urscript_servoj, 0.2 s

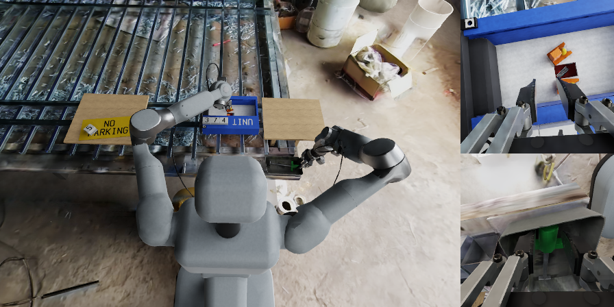R joints 66 38 -140 85 -121 -3 48, 444 -366 26, -1 37 -93, -98 16 7, 33. L joints -36 -74 73 -66 -150 35 -57, 708 35 160, 44 -2 -90, -6 -100 -1, 24. Camera -197 8 1206, 51 -1 -86, 2 -100 3
servoj([1.1453, 0.6698, -2.4507, 1.4888, -2.1060, -0.0492, 0.8455]) # right
rq_move(171) # right
servoj([-0.6324, -1.2900, 1.2715, -1.1519, -2.6110, 0.6070, -1.0003]) # left
rq_move(194) # left

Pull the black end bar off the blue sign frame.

rq_move(170) # right
servoj([-0.6309, -1.1691, 1.2707, -1.3174, -2.5300, 0.5024, -0.9900]) # left
rq_move(179) # left
